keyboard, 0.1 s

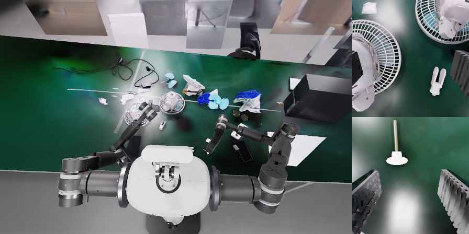R 252 1267 510, -1 100 0, 60 0 80, 51. L -178 1148 766, 4 86 52, 99 3 -13, 80. Camera 1336, 0 86 52, 100 0 0

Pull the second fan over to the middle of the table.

L> d16 f4 w13 e3
